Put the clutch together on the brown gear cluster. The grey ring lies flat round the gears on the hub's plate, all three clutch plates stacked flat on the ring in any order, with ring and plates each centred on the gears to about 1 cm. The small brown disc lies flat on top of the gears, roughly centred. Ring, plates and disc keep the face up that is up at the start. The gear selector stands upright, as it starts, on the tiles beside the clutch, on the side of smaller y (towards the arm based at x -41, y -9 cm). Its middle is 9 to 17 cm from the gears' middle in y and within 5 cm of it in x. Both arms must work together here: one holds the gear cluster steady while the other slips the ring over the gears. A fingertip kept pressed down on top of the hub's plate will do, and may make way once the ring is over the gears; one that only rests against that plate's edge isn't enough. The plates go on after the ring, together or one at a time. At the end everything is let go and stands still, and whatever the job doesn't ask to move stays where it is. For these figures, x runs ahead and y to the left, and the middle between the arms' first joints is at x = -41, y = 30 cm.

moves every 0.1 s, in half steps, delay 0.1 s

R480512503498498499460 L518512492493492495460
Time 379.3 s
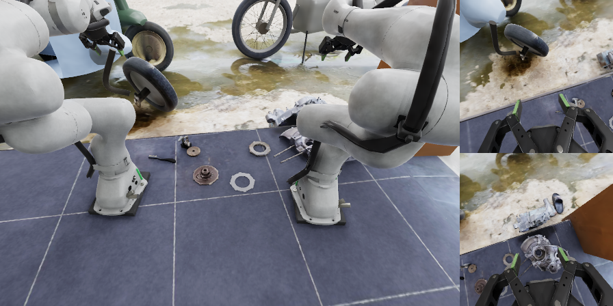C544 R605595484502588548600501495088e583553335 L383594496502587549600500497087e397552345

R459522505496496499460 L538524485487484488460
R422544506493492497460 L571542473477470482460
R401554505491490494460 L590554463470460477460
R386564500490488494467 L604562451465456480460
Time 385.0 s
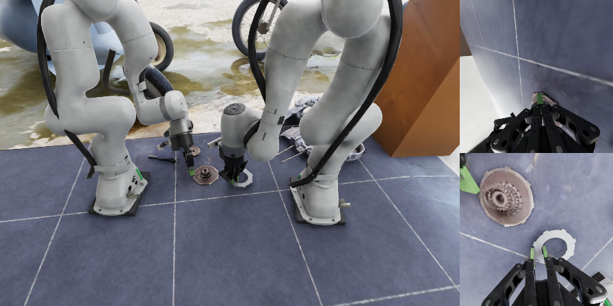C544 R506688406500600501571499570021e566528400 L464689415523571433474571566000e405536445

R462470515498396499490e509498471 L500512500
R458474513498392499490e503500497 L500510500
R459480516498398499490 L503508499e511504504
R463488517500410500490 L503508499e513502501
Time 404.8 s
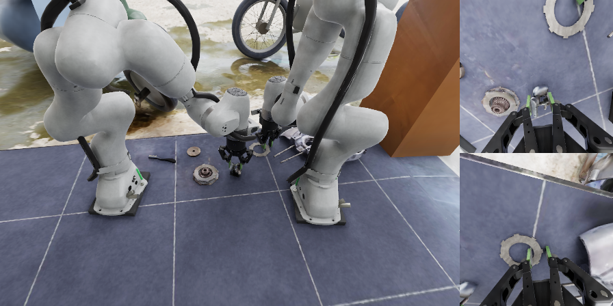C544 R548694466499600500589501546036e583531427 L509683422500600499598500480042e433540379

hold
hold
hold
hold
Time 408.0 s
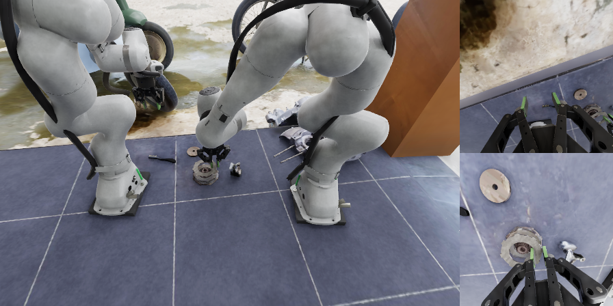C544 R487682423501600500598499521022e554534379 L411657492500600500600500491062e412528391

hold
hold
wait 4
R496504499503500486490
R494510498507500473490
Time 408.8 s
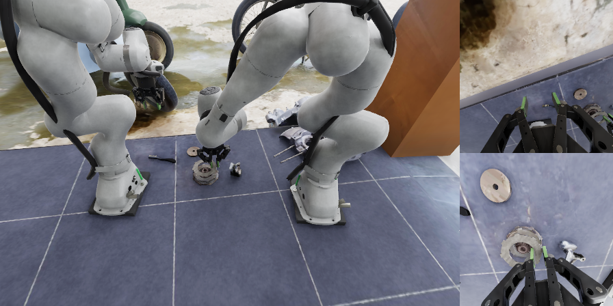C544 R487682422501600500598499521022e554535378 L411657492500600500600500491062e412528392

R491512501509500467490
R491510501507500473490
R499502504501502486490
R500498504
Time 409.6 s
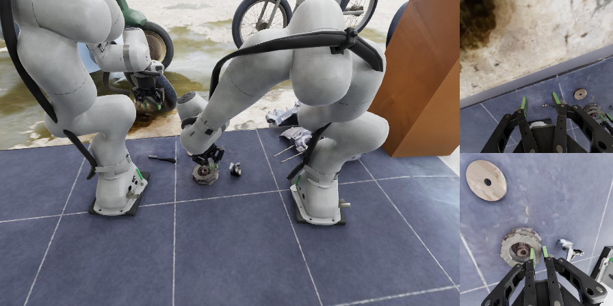C544 R486684422521598504596479521022e546542368 L411657492500600500600500491062e412528392

hold
R500500500500500500514
R499500502500500500507
R491480512501502503507
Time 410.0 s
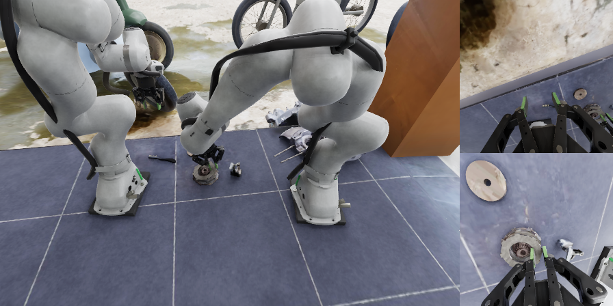C544 R486684422521598504596479521026e546542368 L411657492500600500600500491062e412528392

R482460523500504504500
R452460561498514510500
R429478592498520516500
R415504615499522519500
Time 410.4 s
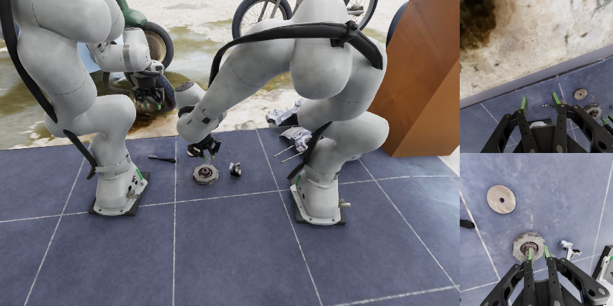C544 R479678431515599503598485513028e545541372 L411657492500600500600500491062e412528392

R415520606497522518500
R425530580499518514500
R436534569497514512500
R461534538497508507500
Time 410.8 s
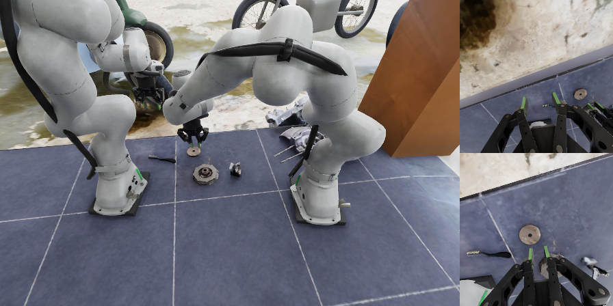C544 R463681452503600501600497498028e531550380 L411657492500600500600500491062e412528392

R476530523498504506500
R491518505
R494506500
hold
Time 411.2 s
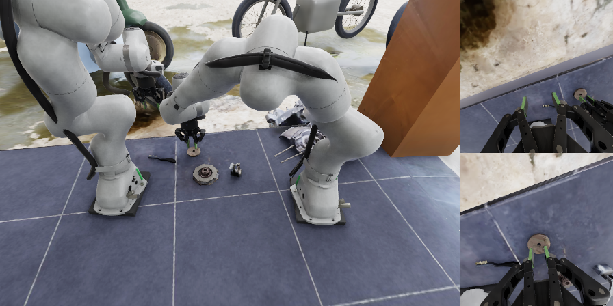C544 R459686456500600500600500495028e525555383 L411657492500600500600500491062e412528392

hold
hold
hold
R503508499500500500540
R504516500500500500540
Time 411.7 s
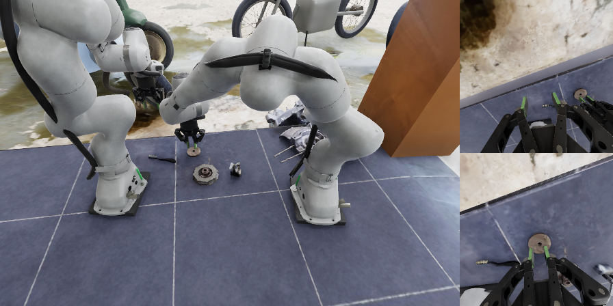C544 R459686456500600500600500495030e525555383 L411657492500600500600500491062e412528392

R504522501500500500540
R499522502500500500538
R499520502500500500529
R499520502500500500519
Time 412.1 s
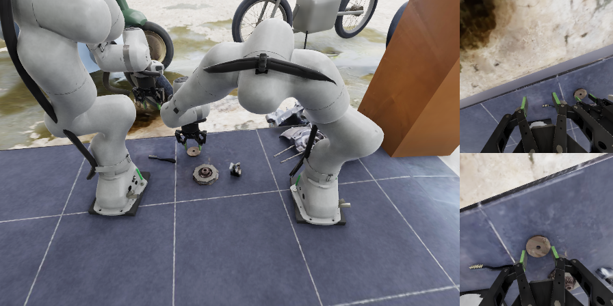C544 R460690456501600500600499495065e524557383 L411657492500600500600500491062e412528392

R499522502502500501510
R499524504
R497518501
R497512501
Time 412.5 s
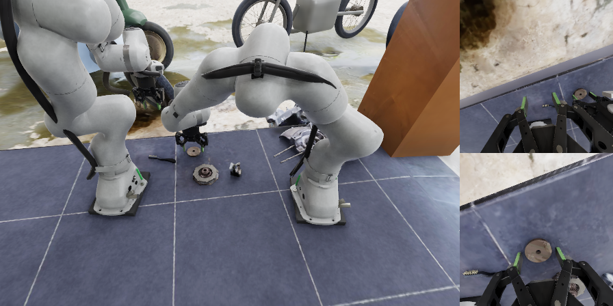C544 R460694456501600501600499495080e522559383 L411657492500600500600500491062e412528392

R496504500
R497502501
hold
hold
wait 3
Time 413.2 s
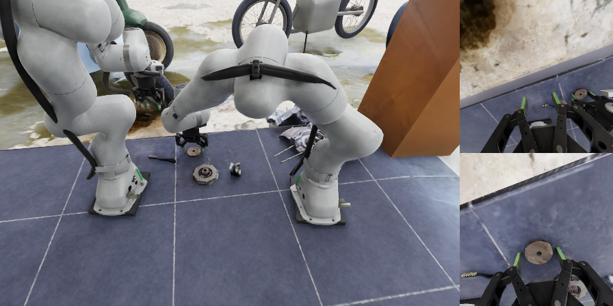C544 R460695456500600500600500495080e521560383 L411657492500600500600500491062e412528392

hold
R500500500500498500460
R500500500500498500460
R500500500500500500460
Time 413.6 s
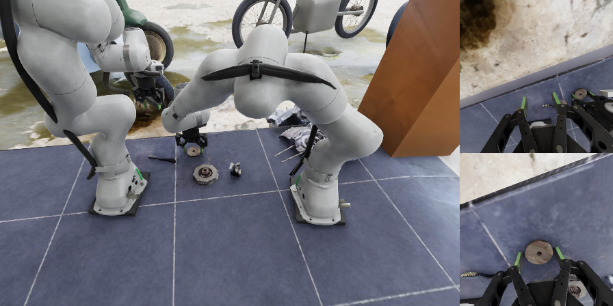C544 R460695456500600500600500496071e521560383 L411657492500600500600500491062e412528392

R500500500500500500460
R500484500500500500460
R501468498500500500460
R512448475498500499460
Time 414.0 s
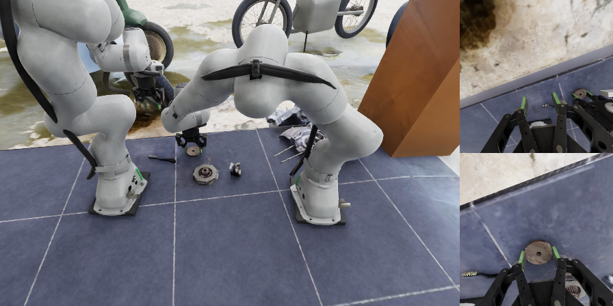C544 R460694457500600501600500495064e522559383 L411657492500600500600500491062e412528392

R527442448
R542450418
R549462403
R552474396
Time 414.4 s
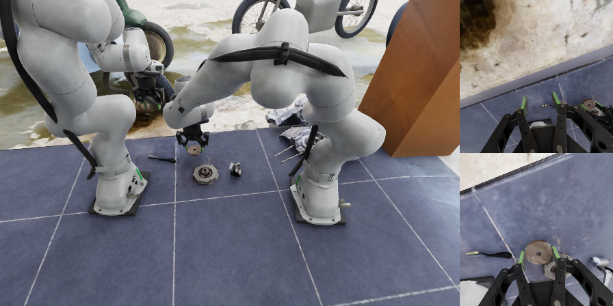C544 R465684445500600499600500495064e532550378 L411657492500600500600500491062e412528392

R553480401
R544490416
R539498429
R525508458
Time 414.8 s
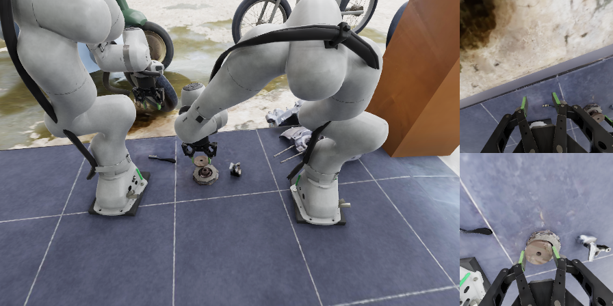C544 R474681425500600500600500495064e545541371 L411657492500600500600500491062e412528392

R517512474e511500483
R507508492e500504489
R501502496
hold
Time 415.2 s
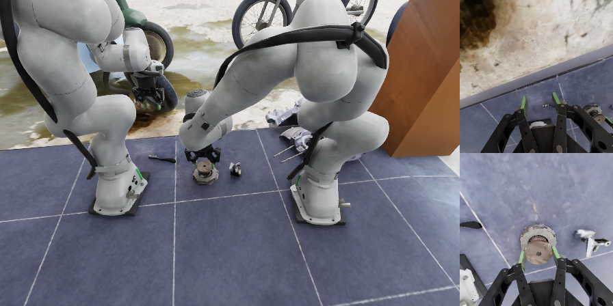C544 R477683420500600500600500495064e548541369 L411657492500600500600500491062e412528392

hold
hold
hold
hold
hold
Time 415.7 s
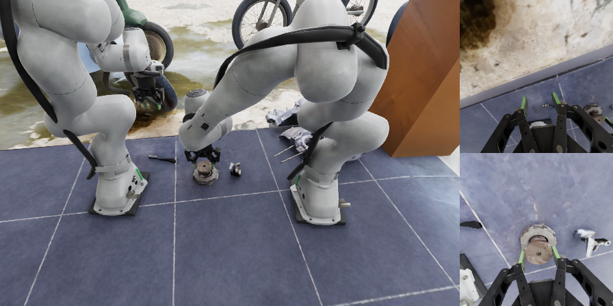C544 R476683420500600500600500495064e548541368 L411657492500600500600500491062e412528392

hold
hold
R502510501
R504520501
R501520503
